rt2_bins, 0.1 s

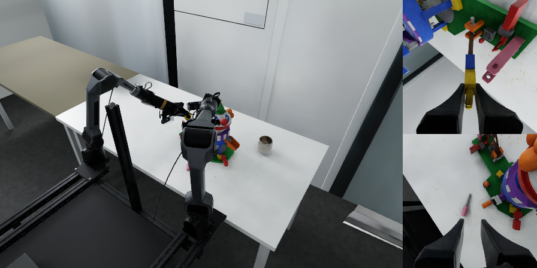R 268 -90 208, 12 35 -93, 80 -59 -12, 22. L 436 114 129, 63 -55 -55, 5 73 -68, 13. Camera -458 -636 948, 63 45 -63, 59 -81 1

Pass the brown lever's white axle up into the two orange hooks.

0 128 128 128 128 128 128 199 128 129 128 128 128 128 255
